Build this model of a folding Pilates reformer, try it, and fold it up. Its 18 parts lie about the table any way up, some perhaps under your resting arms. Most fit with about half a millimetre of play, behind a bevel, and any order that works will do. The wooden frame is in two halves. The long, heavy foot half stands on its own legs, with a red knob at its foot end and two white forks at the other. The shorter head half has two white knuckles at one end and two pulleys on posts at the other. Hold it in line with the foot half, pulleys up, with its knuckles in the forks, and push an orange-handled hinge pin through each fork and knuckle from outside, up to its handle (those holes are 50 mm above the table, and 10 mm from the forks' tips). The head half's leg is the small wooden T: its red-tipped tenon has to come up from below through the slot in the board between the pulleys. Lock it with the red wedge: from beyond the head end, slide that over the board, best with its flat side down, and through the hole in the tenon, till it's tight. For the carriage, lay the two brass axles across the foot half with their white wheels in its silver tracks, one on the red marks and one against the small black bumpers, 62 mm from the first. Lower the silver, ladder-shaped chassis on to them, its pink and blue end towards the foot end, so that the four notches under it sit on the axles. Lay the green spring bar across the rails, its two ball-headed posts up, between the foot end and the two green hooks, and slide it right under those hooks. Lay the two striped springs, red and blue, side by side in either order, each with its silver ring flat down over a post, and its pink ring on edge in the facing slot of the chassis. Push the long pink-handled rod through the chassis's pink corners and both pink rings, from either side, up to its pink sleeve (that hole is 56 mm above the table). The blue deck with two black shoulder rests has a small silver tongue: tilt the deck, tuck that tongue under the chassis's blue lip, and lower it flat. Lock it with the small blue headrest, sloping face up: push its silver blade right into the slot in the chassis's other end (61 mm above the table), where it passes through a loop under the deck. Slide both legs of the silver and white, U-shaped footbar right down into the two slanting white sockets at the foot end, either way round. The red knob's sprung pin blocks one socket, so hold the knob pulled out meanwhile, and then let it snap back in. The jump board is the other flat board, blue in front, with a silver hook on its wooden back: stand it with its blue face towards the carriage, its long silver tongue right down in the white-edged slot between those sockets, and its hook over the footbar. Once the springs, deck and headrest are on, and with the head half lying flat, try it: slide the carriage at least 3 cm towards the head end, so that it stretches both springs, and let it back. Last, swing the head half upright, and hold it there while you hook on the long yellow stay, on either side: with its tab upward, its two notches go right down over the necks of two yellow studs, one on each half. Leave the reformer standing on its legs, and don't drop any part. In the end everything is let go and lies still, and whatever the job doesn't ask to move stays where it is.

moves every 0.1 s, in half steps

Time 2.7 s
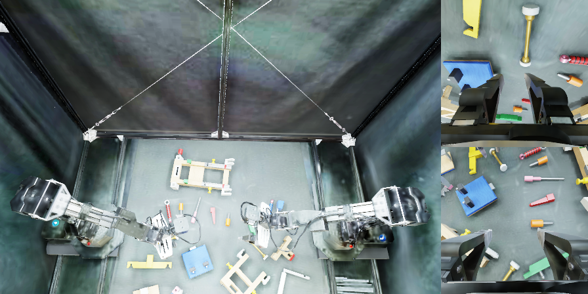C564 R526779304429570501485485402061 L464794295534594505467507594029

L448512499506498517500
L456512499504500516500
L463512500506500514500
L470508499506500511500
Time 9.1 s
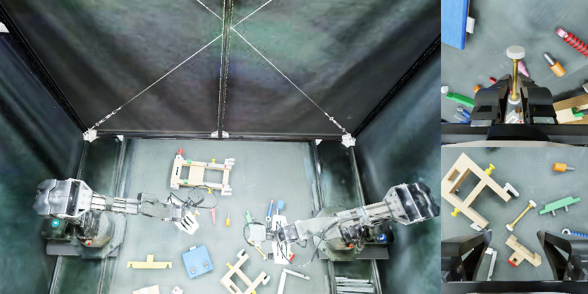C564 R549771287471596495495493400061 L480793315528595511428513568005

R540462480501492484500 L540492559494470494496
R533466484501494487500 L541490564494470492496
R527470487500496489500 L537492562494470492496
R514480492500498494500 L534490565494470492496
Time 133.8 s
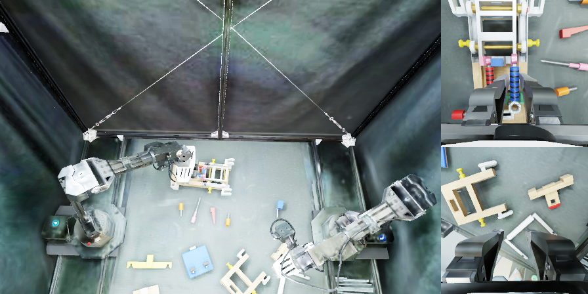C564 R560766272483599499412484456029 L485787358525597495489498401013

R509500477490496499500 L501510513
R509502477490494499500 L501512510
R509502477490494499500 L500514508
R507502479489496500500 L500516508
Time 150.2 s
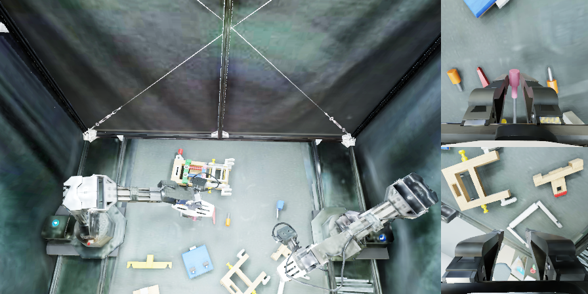C564 R562765267483598490413480454029 L484795317509599494403510521014

L517474520497482466490
L514480523497480466490
L513490524497482466490
L506512528497486477490
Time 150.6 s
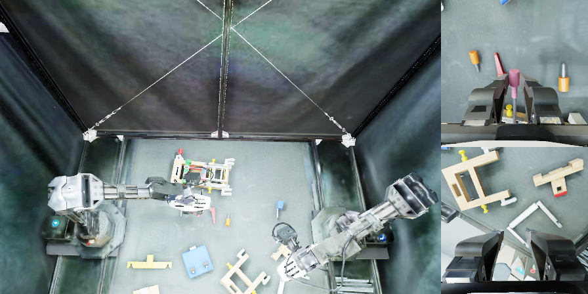C564 R562765267483598490413480454029 L488791320530595495405531510014

L500526528500492489490
L496534524
L493536521500498500490
L492530514
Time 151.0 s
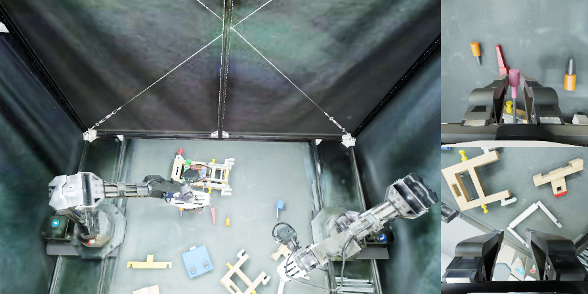C564 R562765267483598490413480454029 L489793324535594496407535508014

L492524517
L492520517
L493518521
L494516523
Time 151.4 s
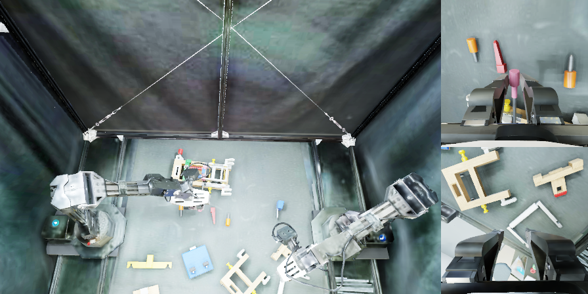C564 R562765267483598490413480454029 L489794326535594496407535508014

L497514523
L497512517
L496510510
L497510506
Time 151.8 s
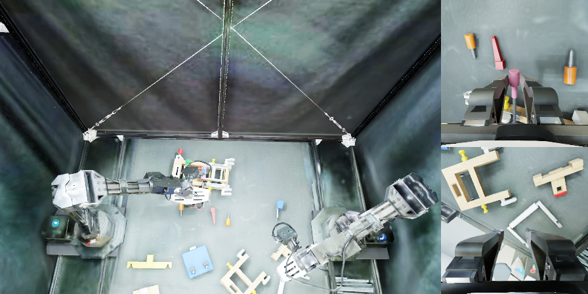C564 R562765267483598490413480454029 L489795328535594496407535508014

L497510506
L497510506
L499508507
L497508506
L499504504
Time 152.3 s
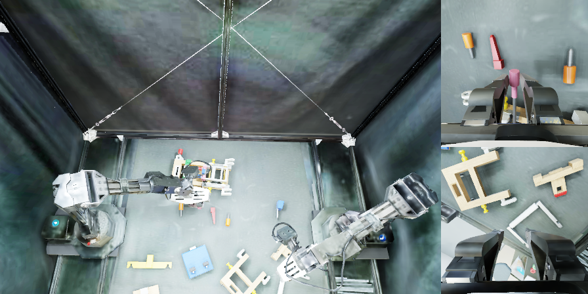C564 R562765267483598490413480454029 L488796328534594496406534508014

L501502501
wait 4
L499498501
L500500503
L499500504
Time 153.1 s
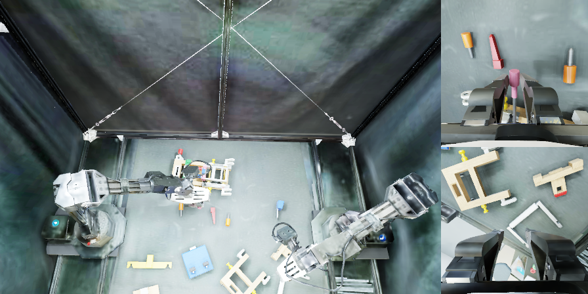C564 R562765267483598490413480454029 L488796329534594496406534508014

L500500506
L501498507
L500500508
L500500508
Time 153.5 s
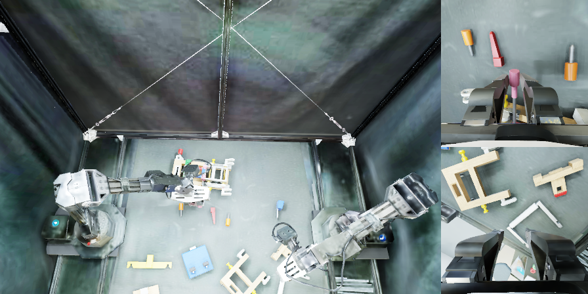C564 R562765267483598490413480454029 L489796330534594496406534508014

L499500507
L500500506
L500500506
L500500506
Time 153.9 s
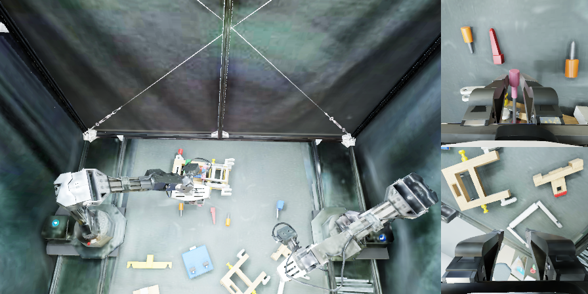C564 R562765267483598490413480454029 L489796331534594496406534508014

hold
hold
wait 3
L500500503
L500500508
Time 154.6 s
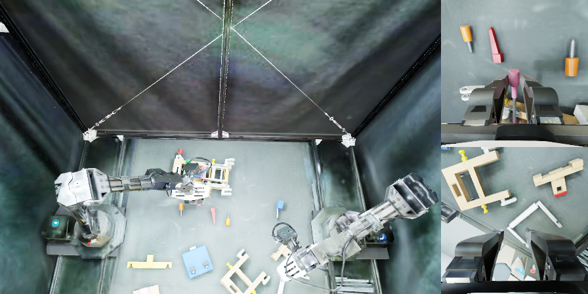C564 R562765267483598490413480454029 L489796332534594496406534508014

L501500510
L500500511
L501500513
L500502514
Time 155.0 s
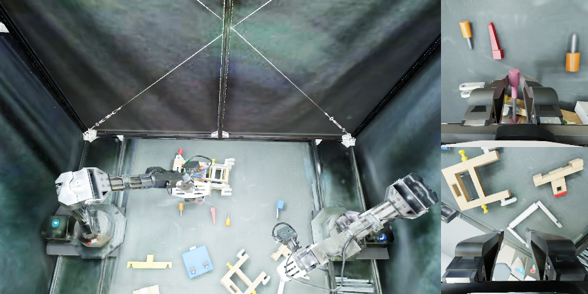C564 R562765267483598490413480454029 L489796334534594496406534508014

L501500513
L500502511
L501502513
L500502511
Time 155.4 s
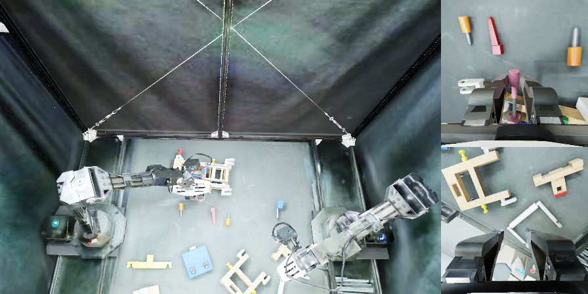C564 R562765267483598490413480454029 L489796336534594496406534508014

L501500510
L501500510
L500500511
L501500513
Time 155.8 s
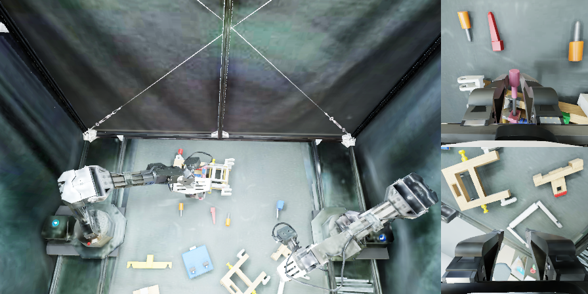C564 R562765267483598490413480454029 L489796338534594496406534508014

L500502511
L501500513
L501500513
L501500513
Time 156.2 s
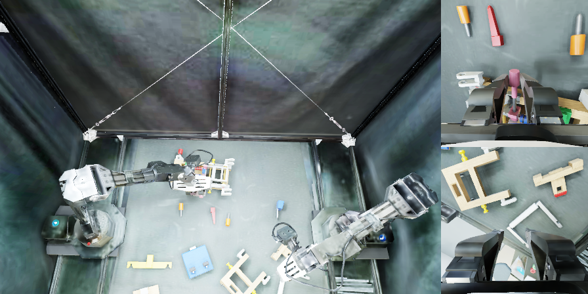C564 R562765267483598490413480454029 L490796340534594496406534508014

L500502511
L501500513
L503498514
L503500511
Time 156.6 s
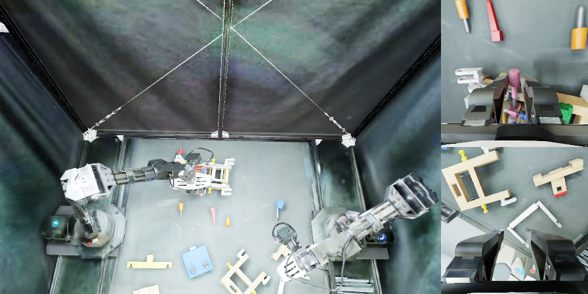C564 R562765267483598490413480454029 L490796342534594496406534508014

L501500513
L503498511
L499500513
L501500513
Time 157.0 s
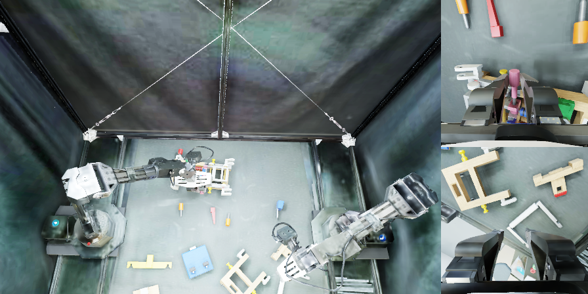C564 R562765267483598490413480454029 L490796344534594496406534508014

L501500513
L501498513
L501500513
L501500513
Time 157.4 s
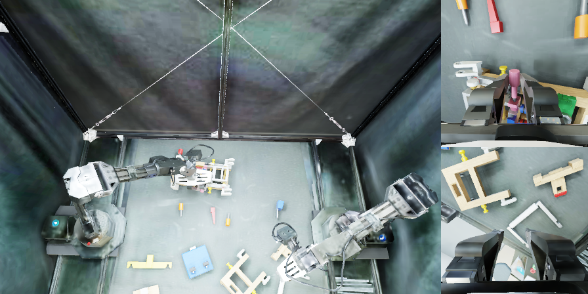C564 R562765267483598490413480454029 L490796346534594496406534508014

L501500516
L500500511
L503498506
hold
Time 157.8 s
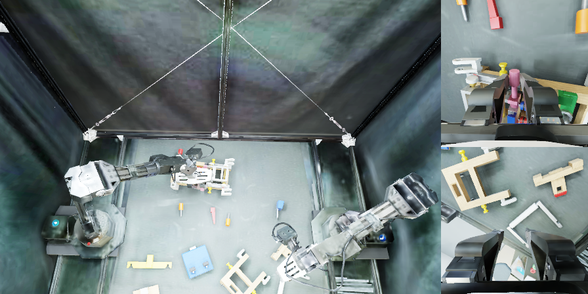C564 R562765267483598490413480454029 L491796347534594496406534508014

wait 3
L499500504
L499500504
L499498504
hold
hold
L500498503
L500498503
L500498503
L501498504
hold
L499500499
L496502496
L497502494500500500516
L497502494500500500516
L497502494500500500511
L497502489
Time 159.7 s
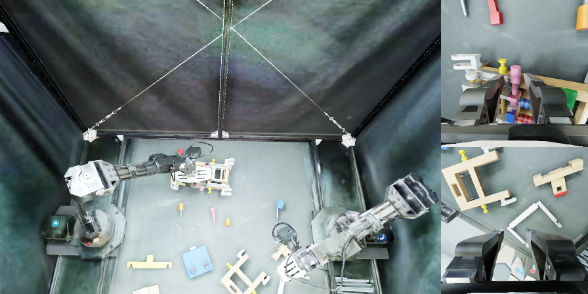C564 R562765267483598490413480454029 L490796349534594496406535507028

L497502486
L499502484
L499502484
L500500489
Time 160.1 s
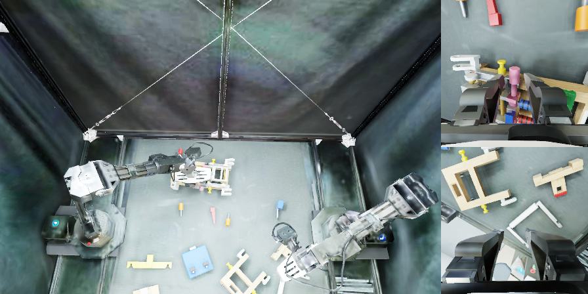C564 R562765267483598490413480454029 L490796348534594496406534507028

L500502489
L500502494
hold
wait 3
L497488503
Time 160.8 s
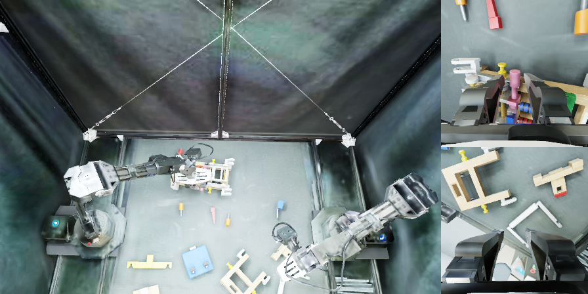C564 R562765267483598490413480454029 L490796347534594496406534508028

L496480504
L493458501499500501500
L489444503
L503448475493494501500
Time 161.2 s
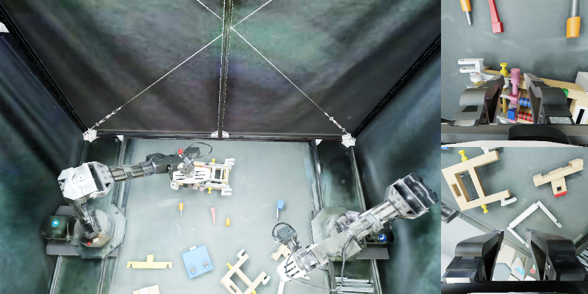C564 R562765267483598490413480454029 L488790346533594494406533506028

L516462451489490503500
L521474442489490503500
L526484432489492506500
L528490429489490506500
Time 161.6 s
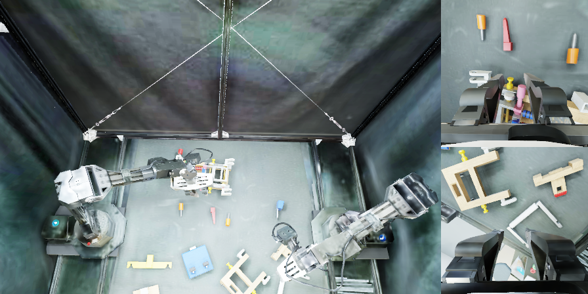C564 R562765267483598490413480454029 L491786335530595489405530496028

L528496426489490506500
L526500424490490507516
L523502421489488508516
L520506421489488511509
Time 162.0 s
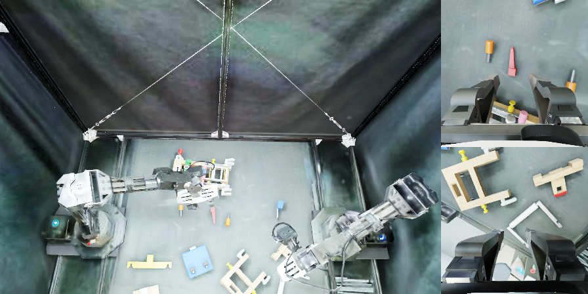C564 R562765267483598490413480454029 L495786321528595485404526486043

L516506422489488511500
L514504421489488511500
L511506424492490511500
L509508421492488511500
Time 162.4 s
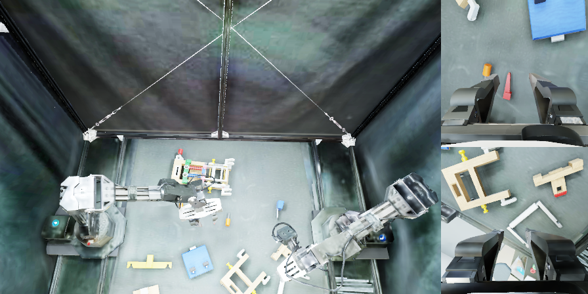C564 R562765267483598490413480454029 L497786307523595481404518477043

L504506419492488511500
L503506421493488513500
L501506419493488513500
L496508419494488514500
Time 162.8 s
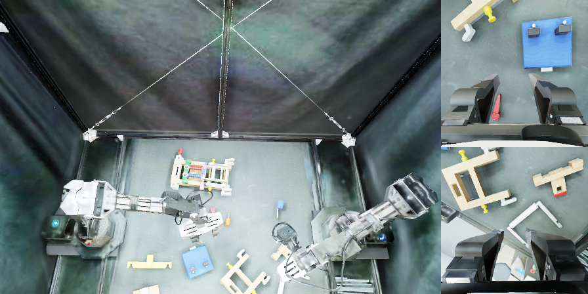C564 R562765267483598490413480454029 L497787293518596478406510468043

L496508425494490514500
L497508452496494510500
L497508460497494508500
L497510466499492507500
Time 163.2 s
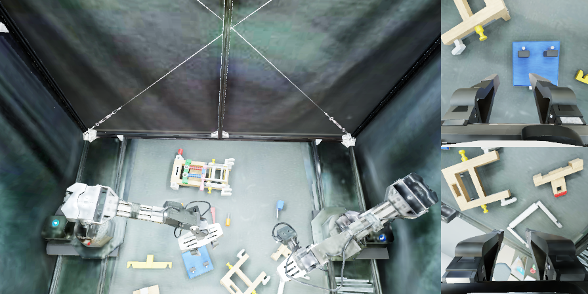C564 R562765267483598490413480454029 L496788284514596476407504462043

L499510462499494507500
L497510466499496507500
L499508476
L501512484
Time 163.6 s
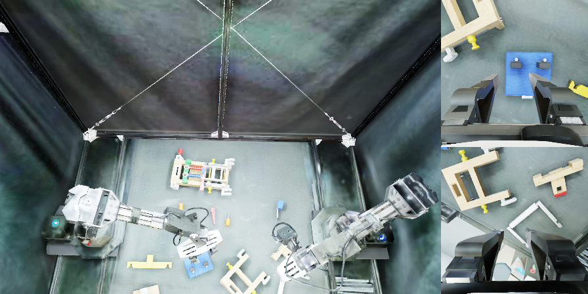C564 R562765267483598490413480454029 L495789278512596475408501460043

L504516490
L504518493
L504520493
L504520493
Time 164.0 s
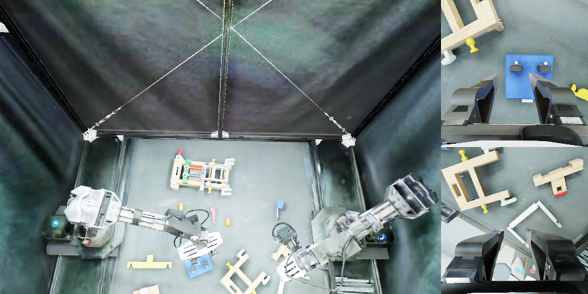C564 R562765267483598490413480454029 L495791277512596475408501460043

L501518496
L500516497
L496512499
L497510497
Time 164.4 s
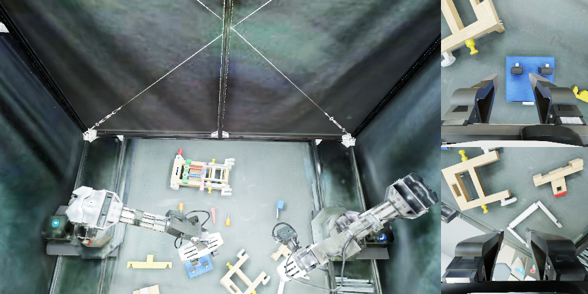C564 R562765267483598490413480454029 L496791277512596475408502460043

L497510500
L497510497
L497508500
L499504499
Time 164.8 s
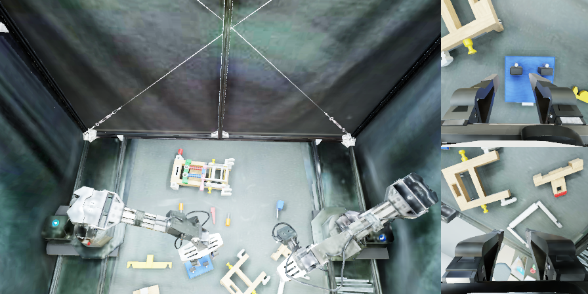C564 R562765267483598490413480454029 L495793277511596475408501460043

hold
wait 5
L504516496
L503532492
L504540490
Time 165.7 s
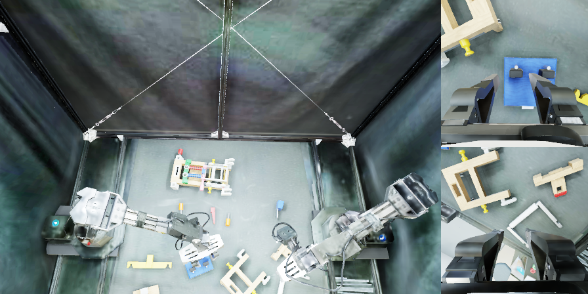C564 R562765267483598490413480454029 L496796276511596475409500460043

L503538492
L501526493
L501516496
L501508499
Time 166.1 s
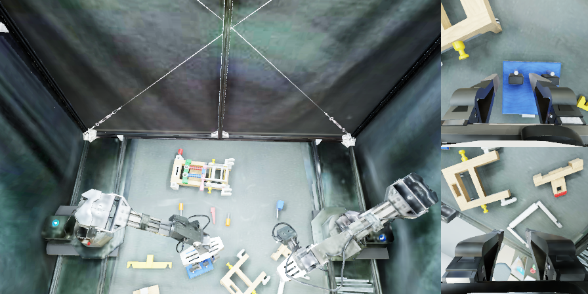C564 R562765267483598490413480454029 L496800274511596475409500459043

L499504501
hold
hold
hold
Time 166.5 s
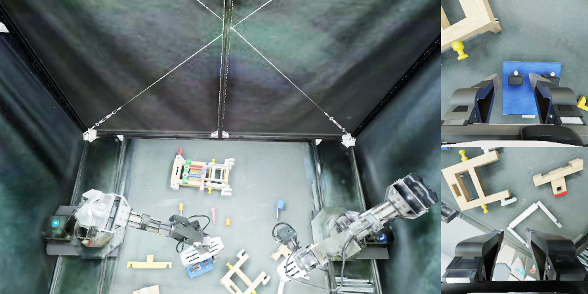C564 R562765267483598490413480454029 L496800274511596475409500460043

hold
L501500501500500500465
L500500500500500500465
L500500500500498500479
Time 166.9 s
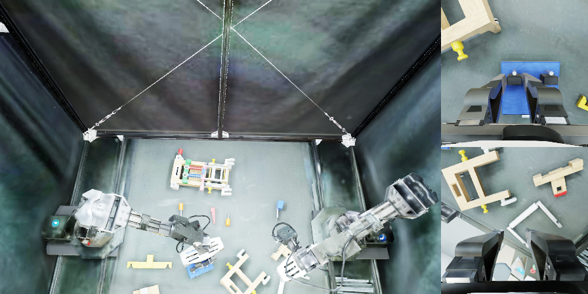C564 R562765267483598490413480454029 L496800274511596475408500460022

L500500500500498500488
L500500500500500500488
L499502501499500501488
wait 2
L500492500
L500484500
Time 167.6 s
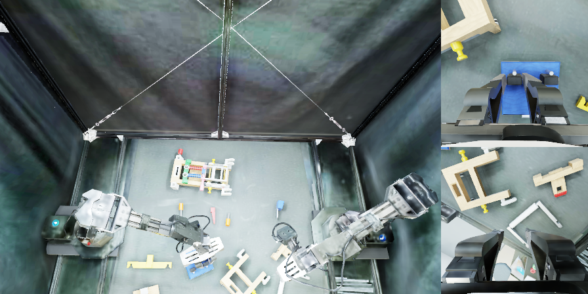C564 R562765267483598490413480454029 L496800274510596475409499460022

L500468500
L503454500
L510442501
L511438500
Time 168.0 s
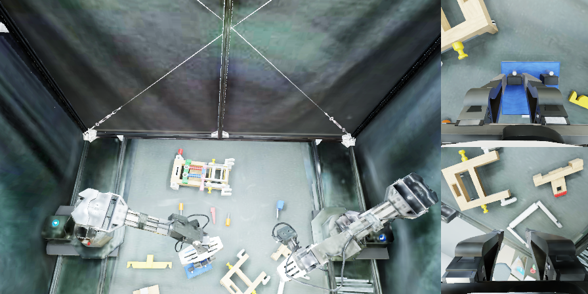C564 R562765267483598490413480454029 L495795274508596475408498460022

L511452500
L510468501
L508480500
L511482500
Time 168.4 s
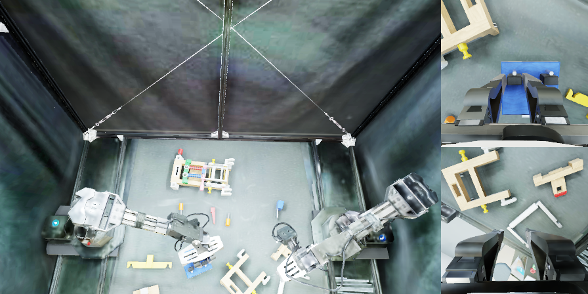C564 R562765267483598490413480454029 L495793274509596475408498460022

L513482501
L511482500
L508486500
L504492501
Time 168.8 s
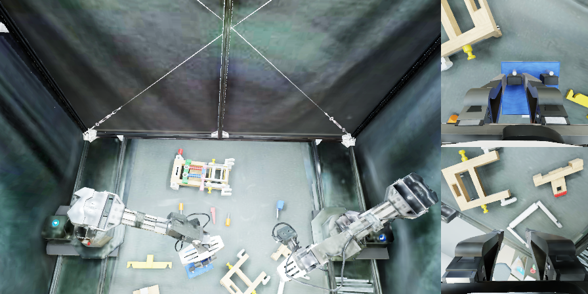C564 R562765267483598490413480454029 L496791274510596475408499460022

L504496501
hold
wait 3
L518496524499490499490
L538490547497480497490
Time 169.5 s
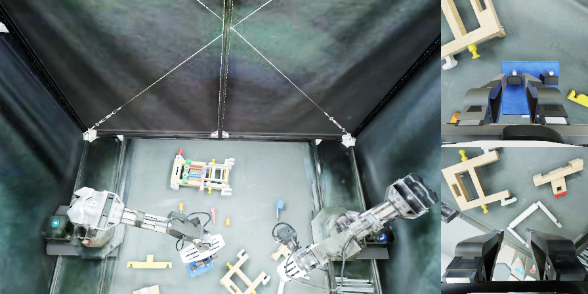C564 R562765267483598490413480454029 L498789276512596475410500457022

L535492547497480497490
L534496551497478500490
L537496554497476500490
L541496561496474499490
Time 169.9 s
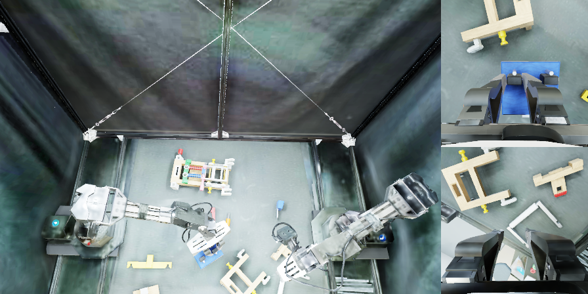C564 R562765267483598490413480454029 L505787286518595476417502444022

L542494571494474497490
L541494572494474497490
L538494572496472499490
L534496571496474499490
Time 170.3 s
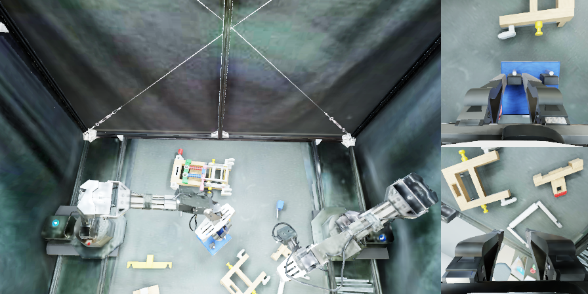C564 R562765267483598490413480454029 L512784299525594477427502431022

L531492571496474499490
L530494572496474499490
L527494575496476496490
L525494576496476496490
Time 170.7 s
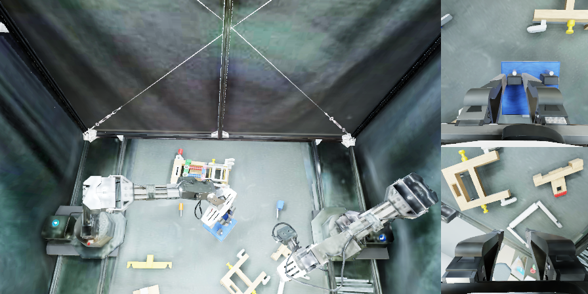C564 R562765267483598490413480454029 L517782314531593480441503420022

L523494579496474496490
L518494578494474497490
L518492578496476496490
L517490579496476496490
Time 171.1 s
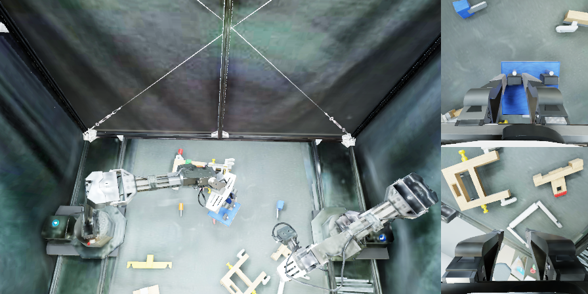C564 R562765267483598490413480454029 L520779327536592483452503412022

L513494578496476496490
L510492581496476496490
L510490581496476496490
L506492579496476496490
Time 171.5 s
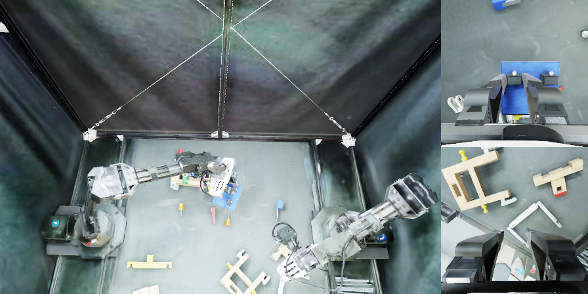C564 R562765267483598490413480454029 L522777342541590488466502406022

L503494579494476497490
L501492578496478496490
L499496581496478496490
L496500578496478496490
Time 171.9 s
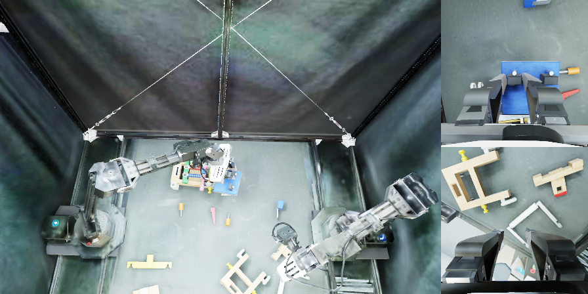C564 R562765267483598490413480454029 L521775356545589492480501402022

L496504572496478496490
L499504549497484497490
L493518530497492497490
L489526517499496499490
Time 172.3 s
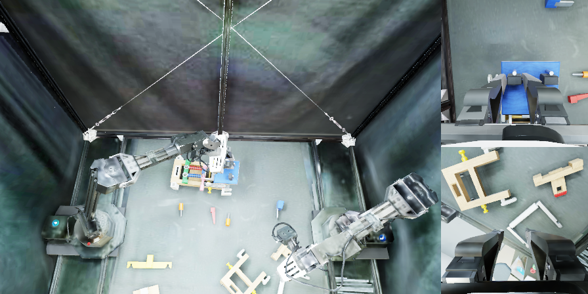C564 R562765267483598490413480454029 L520775365547588495489501401022

L484536513499496499490
L483536511
L489526506
L487516501
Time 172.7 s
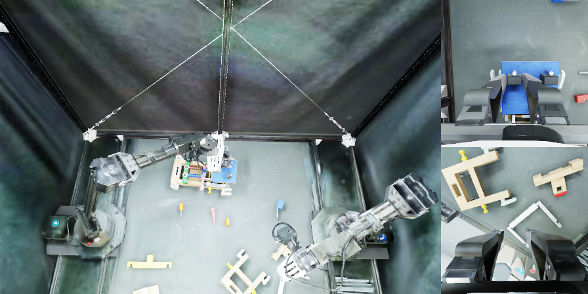C564 R562765267483598490413480454029 L518779368548588496491501400022

L484512496
L482510496
L482502496
L482496499
